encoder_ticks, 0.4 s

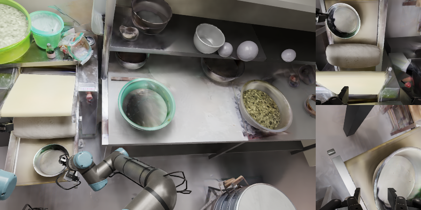R joints 126 -79 133 -160 -82 63, 283 118 41, 14 29 -95, 40 86 32, 52. L joints 72 -125 112 -103 -82 -16, 380 357 413, 47 -1 -88, 1 100 0, 87. Camera -1 0 1341, 43 -29 -85, -13 -96 26
3487,1146,3565,224,1120,2762,52,2865,623,3319,873,1115,1867,87

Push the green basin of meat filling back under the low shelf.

3391,909,3597,447,1145,2668,88,2865,623,3319,873,1115,1867,87
